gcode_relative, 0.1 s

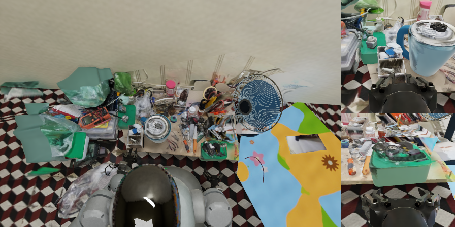R 203 -354 42, 82 -10 -57, -12 -99 -1, 97. L 316 193 167, 75 -10 -65, -12 -99 1, 26. Camera 71 -43 1368, 39 -1 -92, -2 -100 1

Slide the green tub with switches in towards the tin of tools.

T1 G91 G1 X0.5 Y0.8 Z-0.1
T2 G91 G1 X-0.5 Y0.8 Z0.3 A0.1 B-0.1 C-0.2 S25.5
